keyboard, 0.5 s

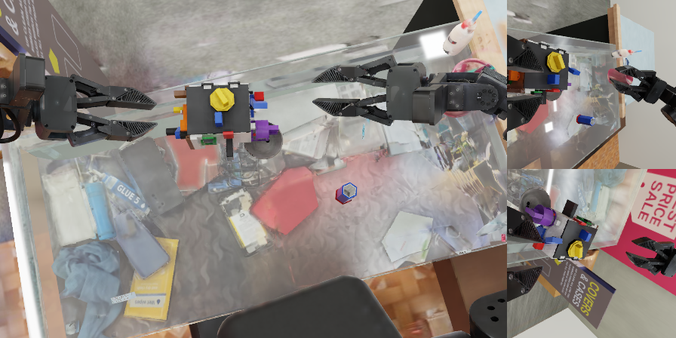R 112 781 291, -89 43 17, -7 -49 87, 28. L -167 758 241, 86 50 8, 9 0 -100, 29. Camera 961, 0 98 20, 100 0 0

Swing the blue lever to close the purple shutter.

esc
